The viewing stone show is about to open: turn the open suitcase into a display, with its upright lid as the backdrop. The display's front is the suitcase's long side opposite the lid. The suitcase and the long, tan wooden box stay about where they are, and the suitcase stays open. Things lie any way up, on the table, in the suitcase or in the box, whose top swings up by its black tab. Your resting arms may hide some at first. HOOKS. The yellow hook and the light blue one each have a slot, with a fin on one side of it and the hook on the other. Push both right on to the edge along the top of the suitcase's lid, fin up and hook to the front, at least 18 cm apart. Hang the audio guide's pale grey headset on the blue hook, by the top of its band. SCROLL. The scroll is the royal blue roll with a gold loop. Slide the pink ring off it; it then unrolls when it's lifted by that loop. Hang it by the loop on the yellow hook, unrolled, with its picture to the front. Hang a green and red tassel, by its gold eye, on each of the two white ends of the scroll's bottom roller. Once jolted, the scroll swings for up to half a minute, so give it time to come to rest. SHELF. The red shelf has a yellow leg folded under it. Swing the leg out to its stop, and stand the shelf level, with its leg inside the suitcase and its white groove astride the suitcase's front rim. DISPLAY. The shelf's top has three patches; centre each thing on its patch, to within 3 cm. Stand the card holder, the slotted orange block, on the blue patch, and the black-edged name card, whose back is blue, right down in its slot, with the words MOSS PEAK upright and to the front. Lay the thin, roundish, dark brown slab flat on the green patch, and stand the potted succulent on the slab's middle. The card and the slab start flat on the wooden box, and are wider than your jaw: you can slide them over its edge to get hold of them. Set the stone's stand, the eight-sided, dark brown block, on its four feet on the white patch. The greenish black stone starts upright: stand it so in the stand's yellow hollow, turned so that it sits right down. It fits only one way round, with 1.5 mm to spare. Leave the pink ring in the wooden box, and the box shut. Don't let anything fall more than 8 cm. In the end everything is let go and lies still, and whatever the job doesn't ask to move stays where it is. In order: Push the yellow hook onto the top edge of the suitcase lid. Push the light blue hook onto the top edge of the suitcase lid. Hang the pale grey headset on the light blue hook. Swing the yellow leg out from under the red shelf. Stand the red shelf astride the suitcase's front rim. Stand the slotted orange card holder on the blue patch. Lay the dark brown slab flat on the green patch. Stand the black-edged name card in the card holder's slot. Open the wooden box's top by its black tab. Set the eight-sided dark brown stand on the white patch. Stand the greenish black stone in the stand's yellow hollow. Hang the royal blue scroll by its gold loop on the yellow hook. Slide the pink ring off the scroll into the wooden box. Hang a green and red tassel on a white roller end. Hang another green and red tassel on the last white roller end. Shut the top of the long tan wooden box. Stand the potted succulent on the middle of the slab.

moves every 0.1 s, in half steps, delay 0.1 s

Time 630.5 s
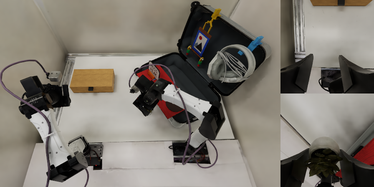C559 R516695343474596512562507578060 L405669341495575566600500506054

R594420525502542508490
R579434517503534505490
R580446519504534502490
R585452521507536501490
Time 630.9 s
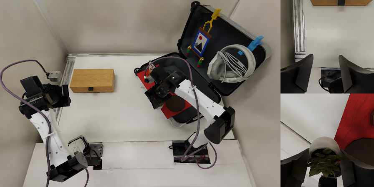C559 R529689348475596517576508565060 L405669341495575566600500506054

R578454520507534501490
R581464521508536498490
R578474520506534494490
R576482521506532494490
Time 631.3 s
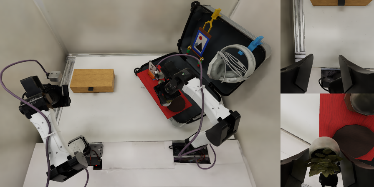C559 R540687352480596521586507551060 L405669341495575566600500506054

R569490516505528493490
R558496509502522492490
R548500503501518493490
R541500500501516493490
